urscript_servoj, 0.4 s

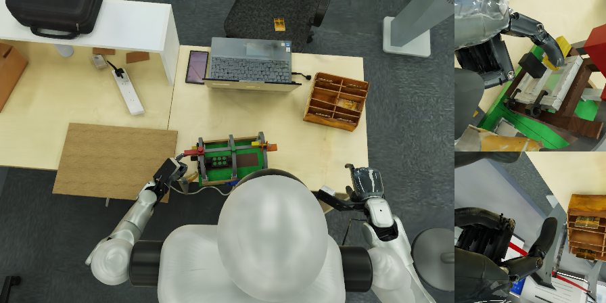R joints 21 -36 -4 -129 57 13 15, 289 -341 189, 42 5 -91, 90 11 42, 59, tips 24 98 131, 18 163 138, 2 107 74, -19 110 78, -39 109 74. L joints -11 21 -28 -73 13 -7 -20, 343 174 106, 7 -98 -17, -94 -12 32, 71, tips 55 -94 124, 66 -174 126, 28 -105 67, 7 -114 72, -12 -119 68. Camera -21 46 1323, 33 1 -94, 3 -100 0
servoj([0.3662, -0.6305, -0.0711, -2.2589, 0.9898, 0.2195, 0.2539]) # right
rq_move(93) # right
set_thumb([0.024, 0.098, 0.131]) # right
set_index([0.018, 0.163, 0.138]) # right
set_middle([0.002, 0.107, 0.074]) # right
set_ring([-0.019, 0.110, 0.078]) # right
set_little([-0.039, 0.109, 0.074]) # right
servoj([-0.1858, 0.3631, -0.4863, -1.2753, 0.2235, -0.1159, -0.3498]) # left
rq_move(66) # left
set_thumb([0.055, -0.094, 0.124]) # left
set_index([0.066, -0.174, 0.126]) # left
set_middle([0.028, -0.105, 0.067]) # left
set_ring([0.007, -0.114, 0.072]) # left
set_little([-0.012, -0.119, 0.068]) # left

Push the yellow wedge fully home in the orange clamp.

rq_move(89) # right
set_thumb([0.024, 0.099, 0.131]) # right
set_index([0.018, 0.162, 0.138]) # right
servoj([-0.1331, 0.4875, -0.4173, -1.4525, 0.2680, -0.1313, -0.2660]) # left
rq_move(177) # left
set_thumb([0.055, -0.110, 0.116]) # left
set_index([0.059, -0.149, 0.129]) # left
